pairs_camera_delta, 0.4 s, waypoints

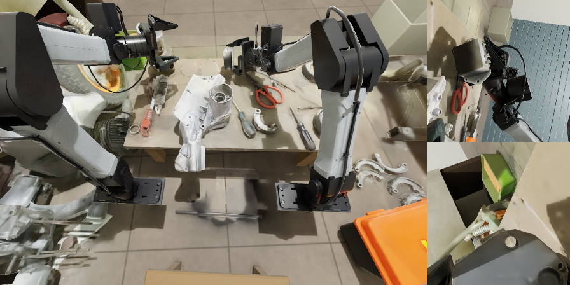R 66 -348 698, -73 -36 59, 11 79 61, 76. L -127 -316 554, 87 -30 38, 12 -64 -76, 93. Camera 551, -2 -43 -90

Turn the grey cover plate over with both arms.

R: position x=+1 y=-16 z=-27 rotation rx=+1.0 ry=-3.2 rz=+2.6 grip=-41 | L: position x=+74 y=-1 z=+13 rotation rx=-7.6 ry=+7.1 rz=-2.6 grip=+5
